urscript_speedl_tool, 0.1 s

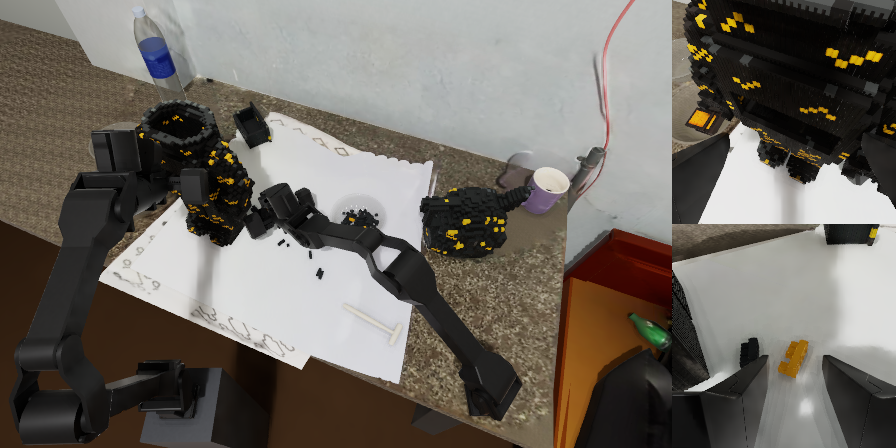R -172 830 615, -50 51 70, 82 2 57, 34. L -321 571 485, -2 64 77, 100 1 1, 86. Camera 861, 1 83 56, 100 -1 0

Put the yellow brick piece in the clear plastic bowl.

speedl(in_tool([-0.003, 0.006, 0.019, 0.00, 0.00, 0.00]), a=5) # right
rq_move(152) # right
speedl(in_tool([0.000, 0.000, 0.000, 0.00, 0.00, 0.00]), a=5) # left
rq_move(0) # left
